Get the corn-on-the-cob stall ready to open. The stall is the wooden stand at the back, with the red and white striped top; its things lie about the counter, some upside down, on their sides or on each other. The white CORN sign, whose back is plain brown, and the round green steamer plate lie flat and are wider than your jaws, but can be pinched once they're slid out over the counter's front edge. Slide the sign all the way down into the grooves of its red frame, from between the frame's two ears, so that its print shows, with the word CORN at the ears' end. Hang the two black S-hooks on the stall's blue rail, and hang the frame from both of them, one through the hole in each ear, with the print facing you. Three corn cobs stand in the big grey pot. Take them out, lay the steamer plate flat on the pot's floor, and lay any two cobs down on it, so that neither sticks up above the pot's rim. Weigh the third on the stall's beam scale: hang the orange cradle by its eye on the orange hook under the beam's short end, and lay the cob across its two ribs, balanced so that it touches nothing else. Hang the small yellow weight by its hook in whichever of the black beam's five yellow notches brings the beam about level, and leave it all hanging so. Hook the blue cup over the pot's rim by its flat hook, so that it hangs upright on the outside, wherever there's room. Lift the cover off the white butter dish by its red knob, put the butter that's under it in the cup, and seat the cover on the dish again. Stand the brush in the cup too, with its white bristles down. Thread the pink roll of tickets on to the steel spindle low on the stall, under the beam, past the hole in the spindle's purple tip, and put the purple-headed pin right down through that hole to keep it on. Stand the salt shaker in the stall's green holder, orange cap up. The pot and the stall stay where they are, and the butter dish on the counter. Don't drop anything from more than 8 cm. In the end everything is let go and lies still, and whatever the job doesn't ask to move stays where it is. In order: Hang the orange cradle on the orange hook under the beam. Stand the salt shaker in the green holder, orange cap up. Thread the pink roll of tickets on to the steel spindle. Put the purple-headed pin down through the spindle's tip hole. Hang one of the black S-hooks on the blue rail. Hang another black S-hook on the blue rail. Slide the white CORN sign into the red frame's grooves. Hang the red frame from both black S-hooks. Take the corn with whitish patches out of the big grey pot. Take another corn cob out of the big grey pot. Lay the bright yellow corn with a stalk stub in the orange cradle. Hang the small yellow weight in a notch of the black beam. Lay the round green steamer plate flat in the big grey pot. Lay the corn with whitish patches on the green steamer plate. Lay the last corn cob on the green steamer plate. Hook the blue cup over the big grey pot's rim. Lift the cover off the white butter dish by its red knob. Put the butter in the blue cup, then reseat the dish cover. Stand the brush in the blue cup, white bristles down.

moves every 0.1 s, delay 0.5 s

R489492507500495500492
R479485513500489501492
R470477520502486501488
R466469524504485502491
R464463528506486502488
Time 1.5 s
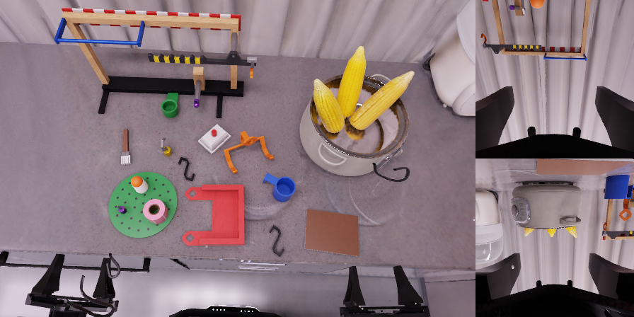C565 R573663265498502600400499498086 L430655269508491599400500508086

R462460530507487503491
R461462532509488502494
R460465534509490502500
R459468536510492501500
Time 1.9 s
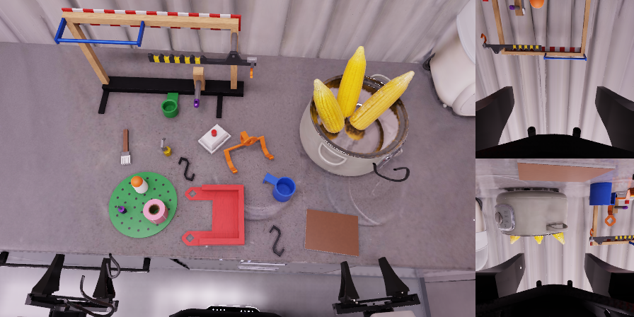C565 R567664269486508599401499486073 L430655269508491599400500508086

R458470538511494501500
R456468544512496502500
R453466549512496502500
R454459556512498504500
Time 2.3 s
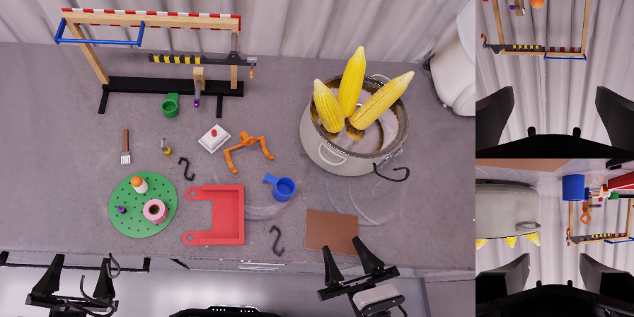C565 R553660279469509595405498469062 L430655269508491599400500508086

R456455559512499505500
R458459562511499505500
R460465563510499505500
R462473561509499505500
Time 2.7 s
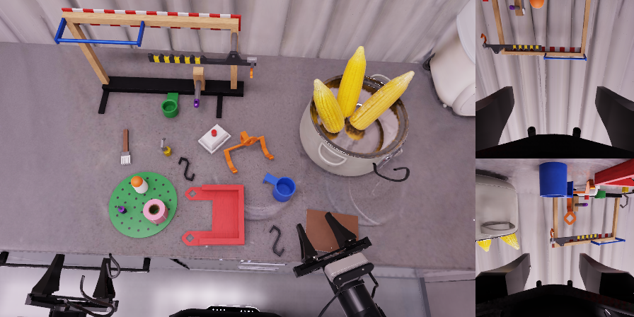C565 R541660290463508593407500463062 L430655269508491599400500508086

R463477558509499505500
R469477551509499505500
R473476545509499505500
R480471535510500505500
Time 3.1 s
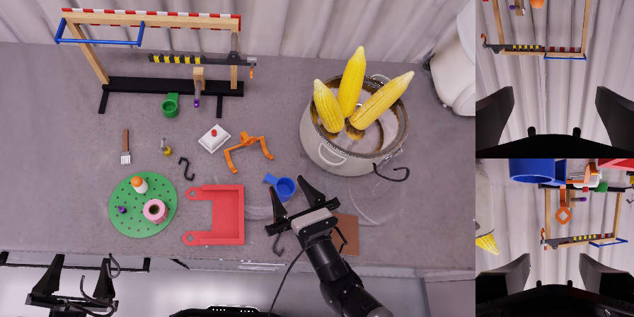C565 R526658313461506592408501461062 L430655269508491599400500508086

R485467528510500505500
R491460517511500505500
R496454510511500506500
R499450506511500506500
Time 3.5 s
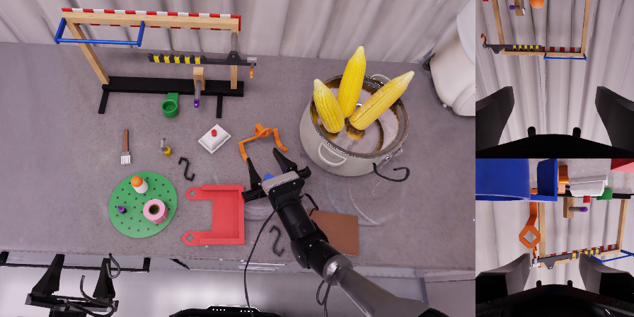C565 R516665329461508592408500461062 L430655269508491599400500508086

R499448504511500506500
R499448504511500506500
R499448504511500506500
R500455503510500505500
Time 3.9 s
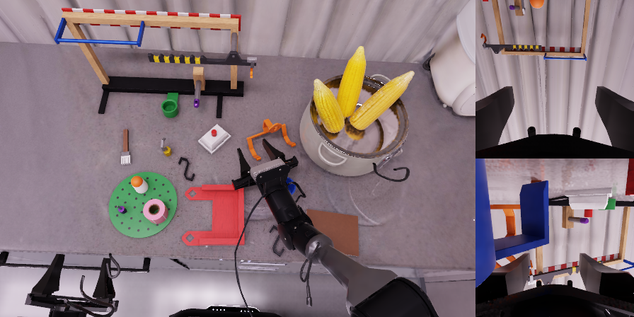C565 R512671336461510591408500461062 L430655269508491599400500508086

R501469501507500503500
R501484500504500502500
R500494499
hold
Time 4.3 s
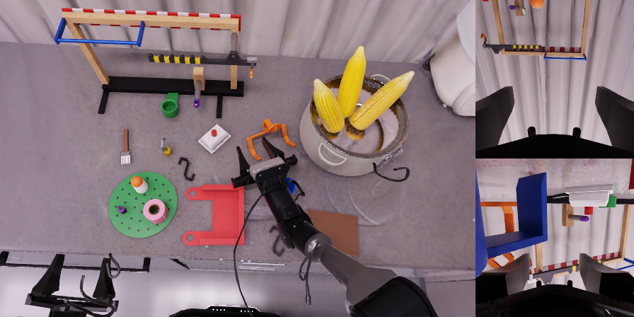C565 R511668337461507592408500461062 L430655269508491599400500508086

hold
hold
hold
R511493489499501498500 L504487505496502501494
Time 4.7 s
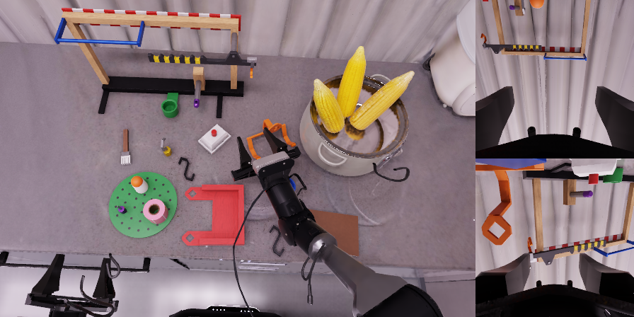C565 R511659338461499592408499461062 L430655269508491599400500508086

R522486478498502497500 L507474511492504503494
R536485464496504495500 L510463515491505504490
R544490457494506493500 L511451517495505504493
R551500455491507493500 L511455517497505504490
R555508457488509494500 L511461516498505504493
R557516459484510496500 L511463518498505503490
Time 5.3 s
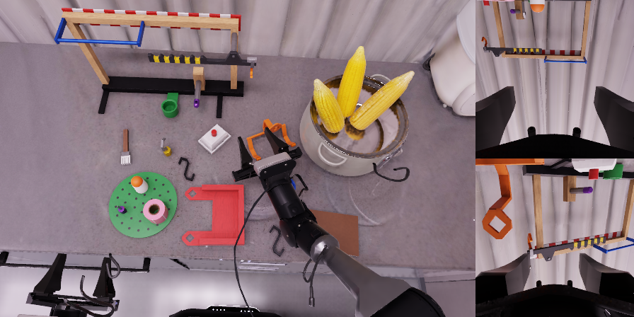C565 R514654335461498592408500461062 L431657271510499600400499510081

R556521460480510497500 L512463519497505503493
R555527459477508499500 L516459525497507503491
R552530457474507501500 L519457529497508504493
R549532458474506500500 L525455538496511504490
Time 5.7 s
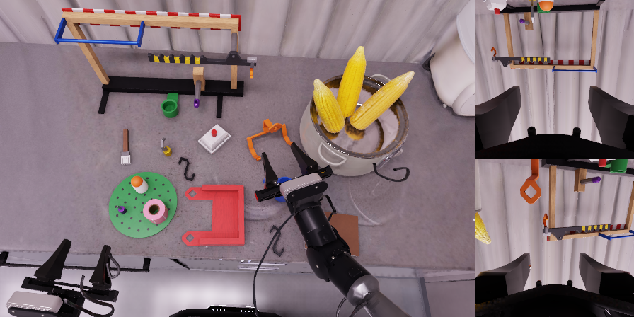C565 R527647321466501594406503466062 L434649275514508599401497515070

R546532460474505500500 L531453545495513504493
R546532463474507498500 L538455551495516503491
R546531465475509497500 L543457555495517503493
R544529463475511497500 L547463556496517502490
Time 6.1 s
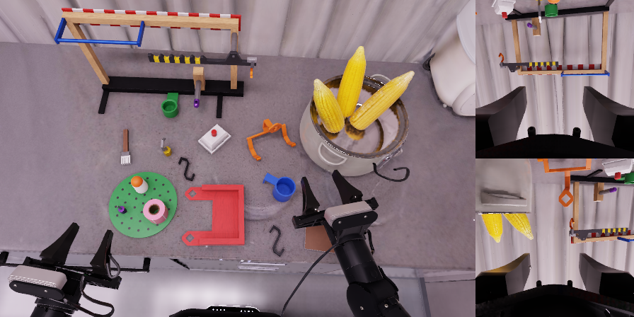C565 R547645305477514596403498477062 L439643282519517597402493521058

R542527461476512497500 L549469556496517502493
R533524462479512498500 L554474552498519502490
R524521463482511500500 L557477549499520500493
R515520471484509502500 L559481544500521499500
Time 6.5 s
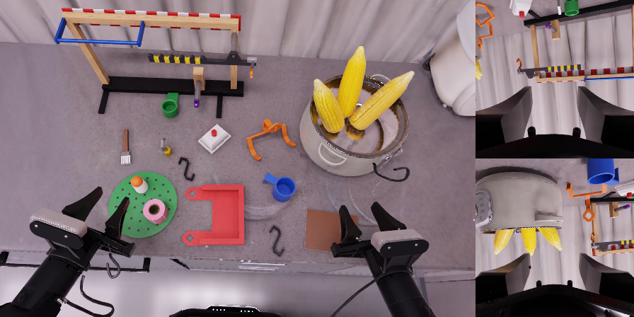C565 R565647290487531594401494488062 L450635297532530590407491536046

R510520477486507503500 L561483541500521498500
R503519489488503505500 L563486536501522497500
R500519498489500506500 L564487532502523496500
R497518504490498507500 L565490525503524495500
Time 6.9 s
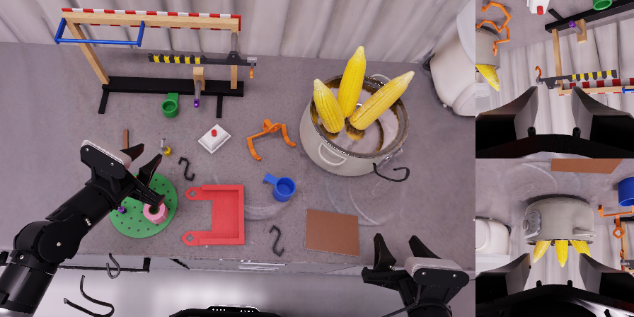C565 R580648273508545589400502508062 L468636319546543577417490555032

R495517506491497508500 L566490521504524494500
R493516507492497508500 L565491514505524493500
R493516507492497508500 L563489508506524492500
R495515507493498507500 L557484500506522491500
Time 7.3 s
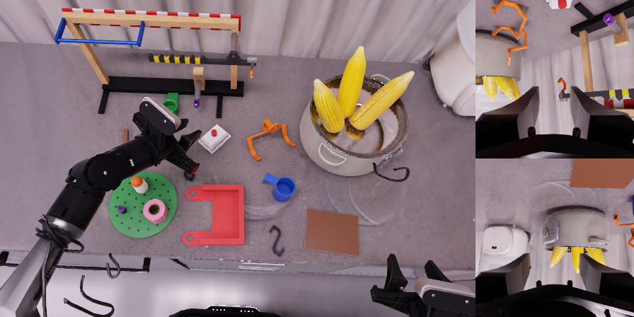C565 R584648266517548586402506516062 L486645336560550563431492572032

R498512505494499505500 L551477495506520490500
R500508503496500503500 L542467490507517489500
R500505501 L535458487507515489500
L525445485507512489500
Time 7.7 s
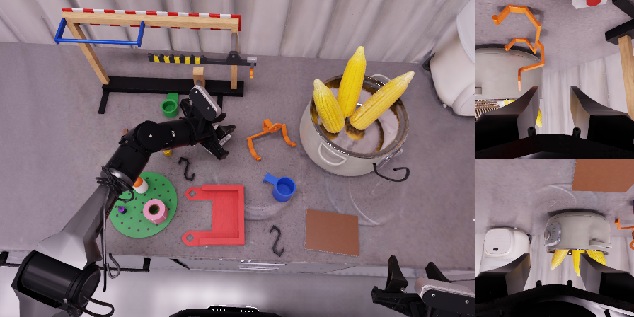C565 R584649266516550585401505516062 L502660346570553549446495584032

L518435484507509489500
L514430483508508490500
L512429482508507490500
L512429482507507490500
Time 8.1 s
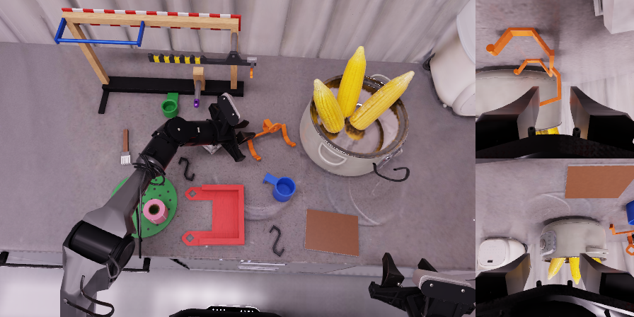C565 R583652267512555583401500514062 L515676349577553536459497591032

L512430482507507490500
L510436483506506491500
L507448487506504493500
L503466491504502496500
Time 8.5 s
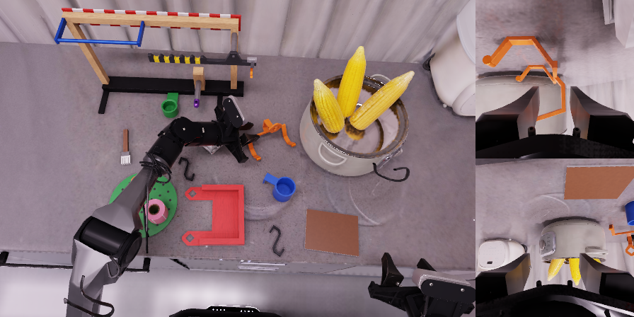C565 R583652267512555582401500514062 L517678349578552534462497592032

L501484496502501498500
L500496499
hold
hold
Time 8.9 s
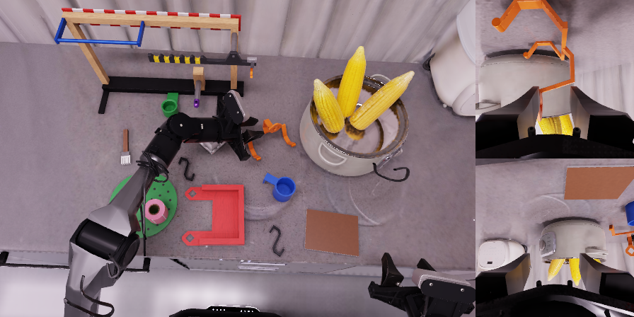C565 R583652267512555582401500514062 L520665346583545532466496594032

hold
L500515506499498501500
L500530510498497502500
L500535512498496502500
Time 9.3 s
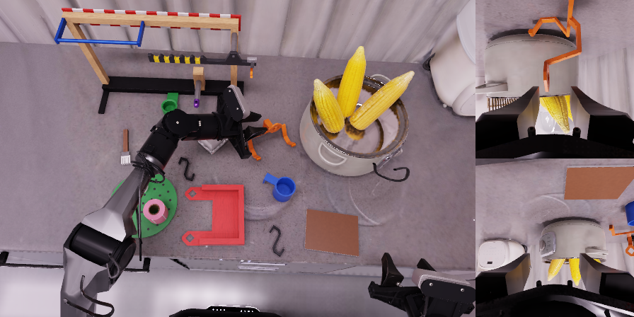C565 R583652267512555582401500514062 L520661345585543532467495594032

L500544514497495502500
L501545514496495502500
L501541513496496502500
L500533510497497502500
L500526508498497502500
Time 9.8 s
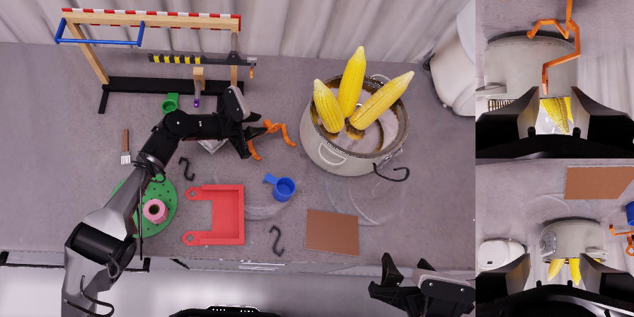C565 R583652267512555582401500515062 L520663346584543532466495594032

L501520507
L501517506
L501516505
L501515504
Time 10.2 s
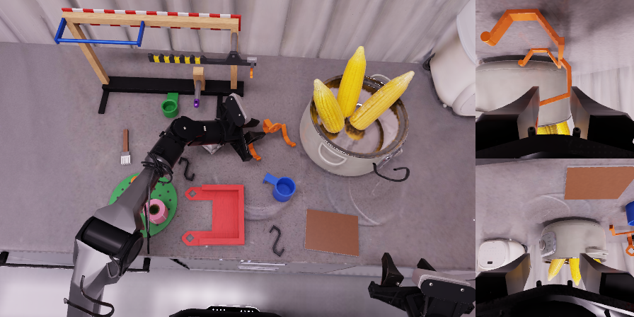C565 R583652267512555582401500515062 L520675349582546534463498593032

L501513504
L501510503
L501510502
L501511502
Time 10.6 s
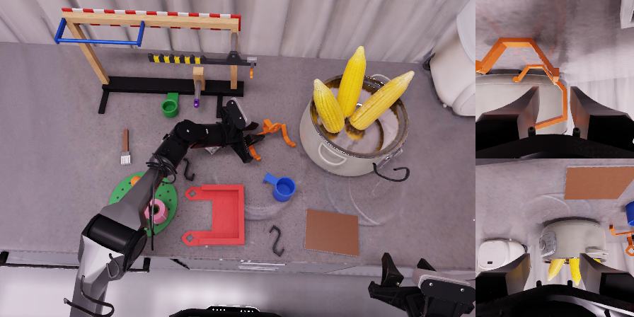C565 R583652267512555582401500515062 L521681351581547535461499592032

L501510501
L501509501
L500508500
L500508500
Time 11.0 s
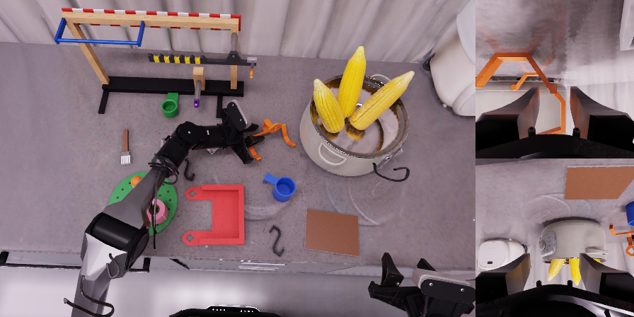C565 R583652267512555582401500515062 L521684352581547535461499592032

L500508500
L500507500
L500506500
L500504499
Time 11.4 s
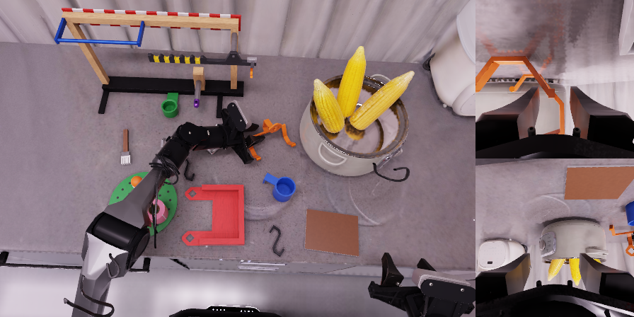C565 R583652267512555582401500515062 L521685352581546535461498592032

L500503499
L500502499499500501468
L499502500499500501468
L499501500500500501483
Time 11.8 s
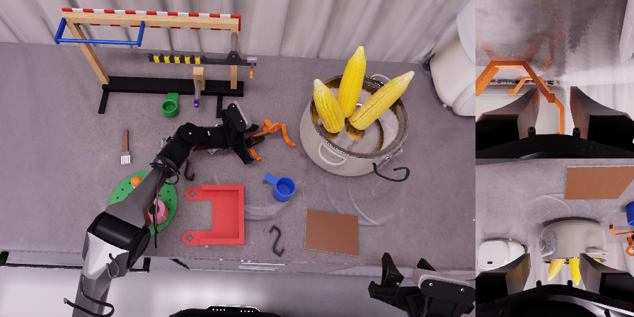C565 R583652267512555582401500515062 L521686352581547535461498592032

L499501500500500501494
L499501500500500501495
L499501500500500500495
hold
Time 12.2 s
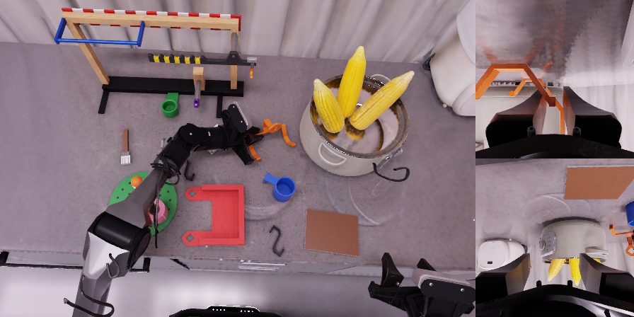C565 R583652267512555582401500515062 L521686352581547535461498592012

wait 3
R498494516504497500500 L499496500
R496488532508495500500 L499491500
R489482550513493501500 L499481500
R483478559517492502500 L499471499
R474475561519492503500 L498466495
R468474559521492502500 L498462492501501499495
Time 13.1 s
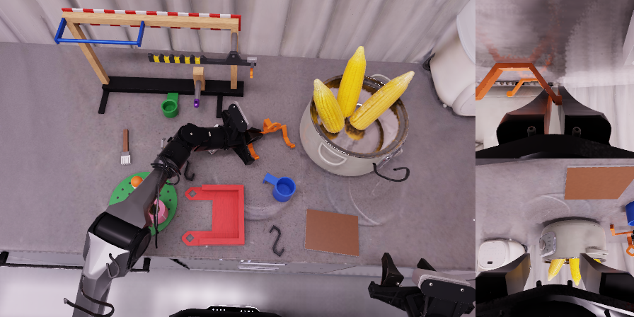C565 R583652268511555583401500514062 L522686352581547535461498592006

R458474554522492503500 L494457480503502500495
R454474549522492503500 L489457470503502501495
R447475539522492504500 L484462459503503502495
R442475532522491504500 L482467454503503503495
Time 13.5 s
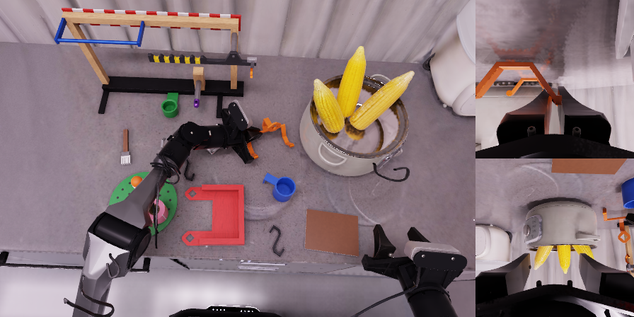C565 R578648286502543590400498503062 L521684352579550535460498592006

R439474522523491504500 L483472455503503502495
R436474514524490505500 L485475460503502501495
R436478506522490505500 L489480470
R438482500520490505500 L492485478502500499495
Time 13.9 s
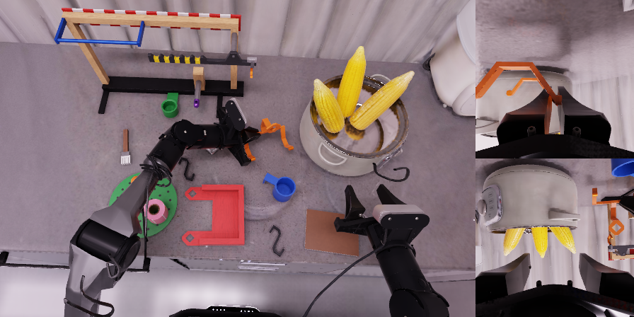C565 R565647303491529595400494492062 L518675345579552533463497593006

R445484494517491504500 L496491489
R453484491516492504500 L500496496
R464481490514494504500 L501498501
R472479490513495504500 L502499502
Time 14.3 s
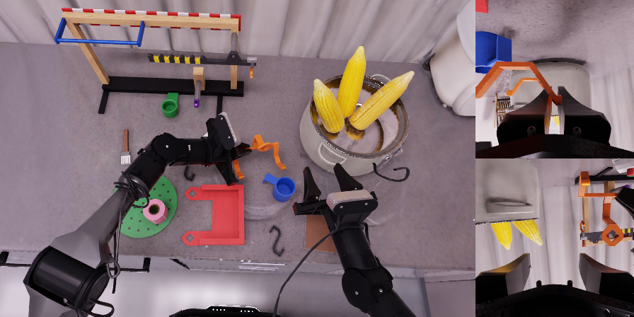C565 R544647313480512597402492481062 L511666329578554531468492594006

R484475492511497504500 L502498502
R493472493509498504500 L502498503
R499470495508498504500 L502498502
R500470495508498504500 L501499501
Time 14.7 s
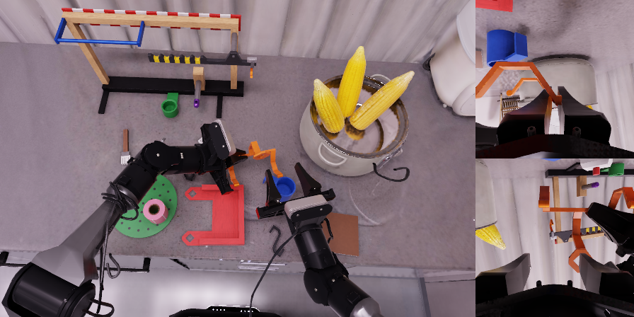C565 R525652314471502596404494471062 L509664325578554531469490595006

R500471495508498504500
R499470495508498503500
R499474496507498503500
R499482497505499502500
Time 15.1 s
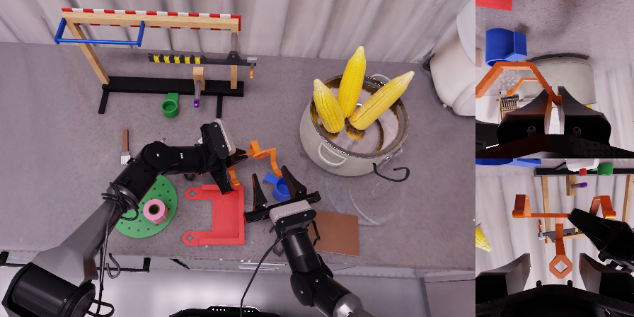C565 R520654313469499595405495469062 L509663325579553532468491594006

R500491498503499501500
R500497499
hold
hold
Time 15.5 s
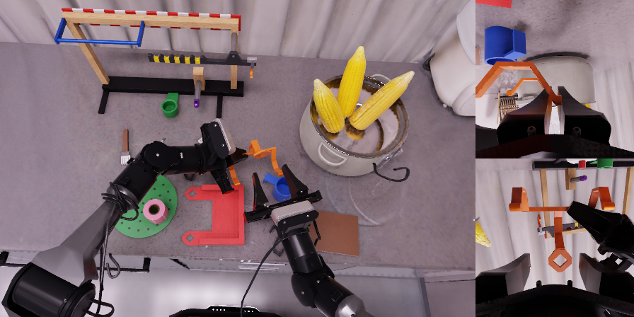C565 R520650312468495595405493468062 L509663325579553532468491594006

R502501501
R501501501
hold
hold
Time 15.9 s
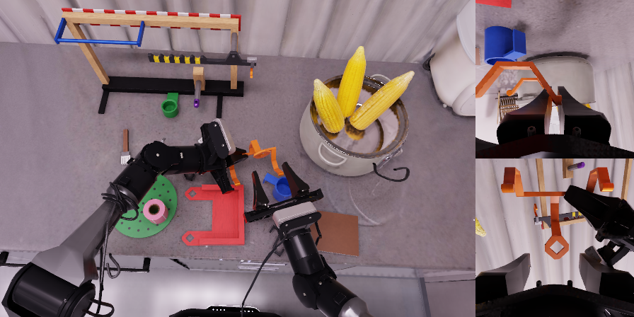C565 R519646312467491594406494466062 L509663325579553532468491594006

hold
R496501507500501500500
R493502513500502500500
R491502517
R493503516500503500500
R496502514
R498501512
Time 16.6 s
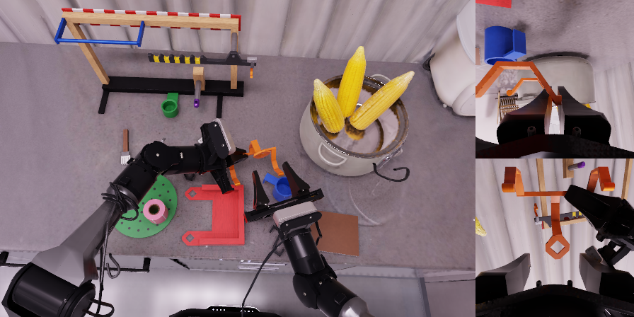C565 R519646312467491594406494467062 L509663325579553532468491594006

R498500510
R498500510
R499501508
R499501507
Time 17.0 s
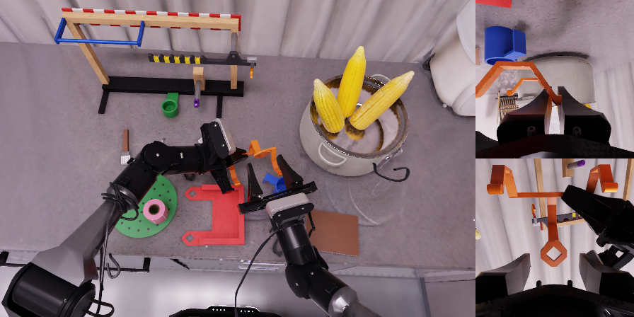C565 R516646316468490594406493467062 L509663325579553532468491594006

R498502507
R497502505
R498503503
R498502501
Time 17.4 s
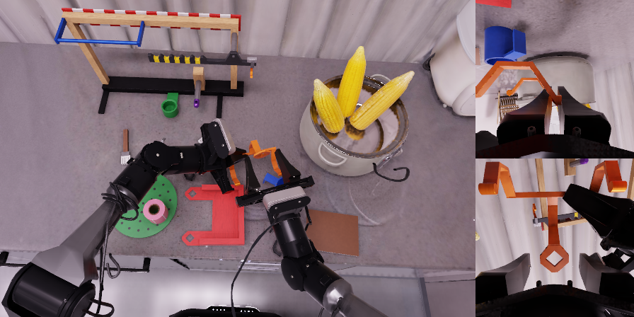C565 R516646320470489595405493469062 L509663325579553532468491594006

R498502501
R498502501
R498502501
R499502501
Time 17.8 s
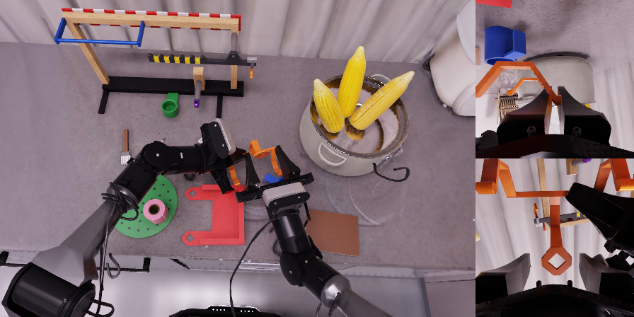C565 R516645321470489595405492470062 L509663325579553532468491594006

hold
R500501500500500499460
R500500500500500500460
R500500500500500500460
R501500500500500500466
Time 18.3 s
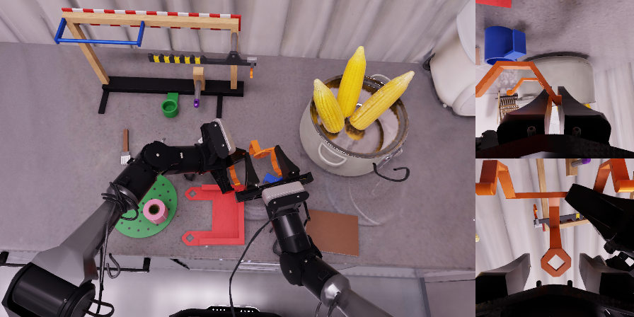C565 R515646321470490595405493469062 L509663325579553532468491594006

R500500500500500500466
R500500500500500500466
hold
hold
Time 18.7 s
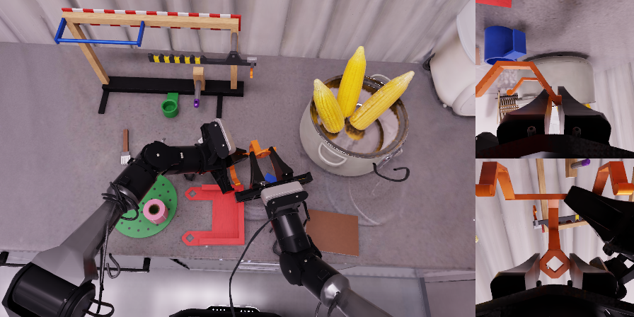C565 R515646321470490595405493469036 L509663325579553532468491594006

hold
hold
L500500500500500500516
L500500500500500500516
L500500500500500500512
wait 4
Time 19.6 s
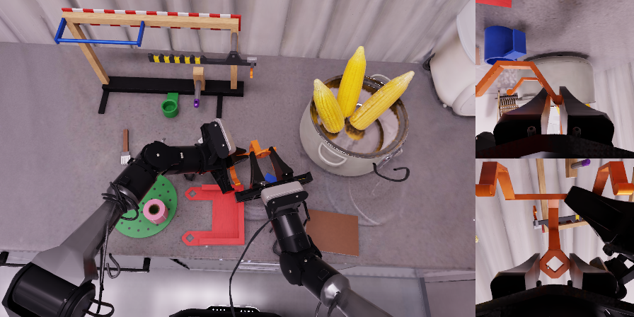C565 R515646321470490595405493469036 L509663325579553532468491594015

hold
L493495497
L485490493
L476484489
L468481486499499501500
L459483480497495503500
L452486477494490505500
R497500517499503499490 L443490473491483506500
R495501534498507498490 L436493471490477507500
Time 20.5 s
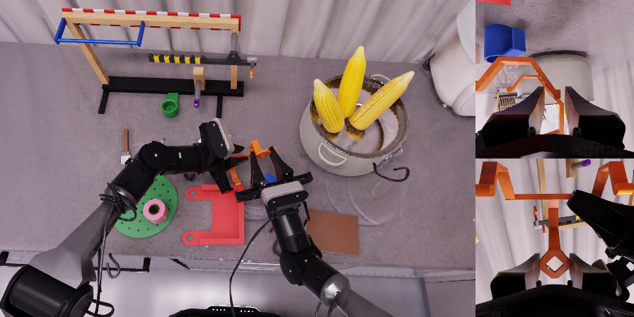C565 R515646321470491595405493469036 L508661325579552533467491594021

R494503553496510497490 L432497470490473506500
R496505563494511496490 L431500470492471506500
R497504565494511497490 L430503471494469505500
R497502562495511497490 L430505472495467504500
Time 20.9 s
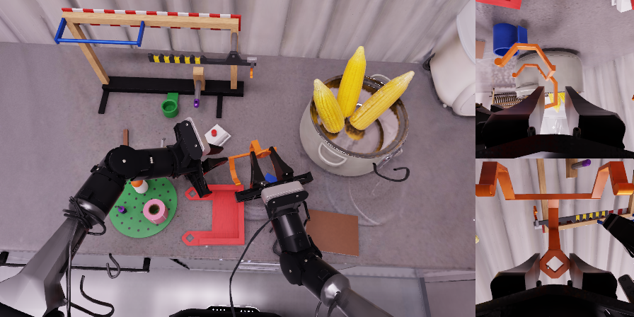C565 R515646322470490595405494469036 L495653320575554537461491592021

R498500557497511498490 L430508472497466503500
R500498553499512499490 L430509471499465503500
R501496545500512499490 L431512470502465502500
R502493538500511500490 L432513470503464501500
